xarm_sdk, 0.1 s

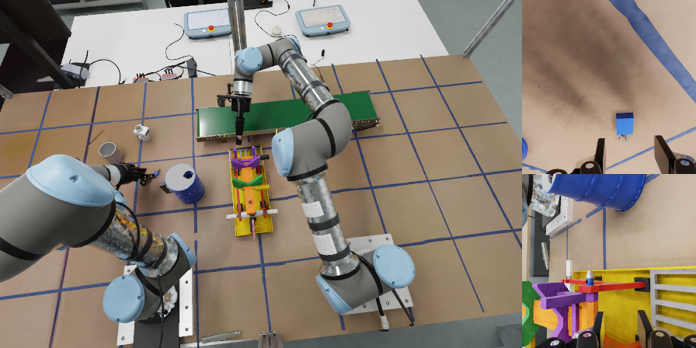R 528 33 128, -79 18 -59, 60 2 -80, 32. L 472 420 47, 39 -31 -87, 65 76 2, 45. Camera -36 -11 1019, 42 -3 -91, -11 -99 -2
right.set_servo_cartesian([528.0, 33.0, 127.7, -126.5, -7.1, 82.1])
right.set_gripper_position(313)
left.set_servo_cartesian([472.1, 420.3, 47.3, 178.8, 30.0, 138.9])
left.set_gripper_position(440)

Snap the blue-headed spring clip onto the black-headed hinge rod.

left.set_servo_cartesian([474.2, 417.3, 36.3, 179.1, 29.8, 139.0])
left.set_gripper_position(445)
